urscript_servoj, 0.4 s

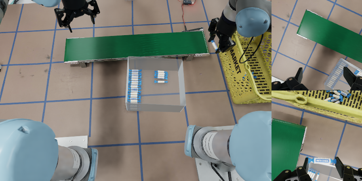R joints 75 -100 112 -103 -91 60, 430 -345 239, 0 1 -100, -96 -26 -1, 61. L joints -96 -90 -89 -91 93 -32, 477 199 342, -1 5 -100, 43 -90 -5, 89. Camera -38 20 897, 39 -2 -92, -6 -100 -1
servoj([1.3127, -1.7386, 1.9625, -1.8001, -1.5807, 1.0491]) # right
rq_move(79) # right
servoj([-1.6748, -1.5667, -1.5481, -1.5920, 1.6228, -0.5584]) # left
rq_move(0) # left

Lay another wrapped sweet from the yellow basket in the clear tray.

servoj([1.6787, -1.7086, 2.0732, -1.9427, -1.5812, 0.5494]) # right
rq_move(194) # right
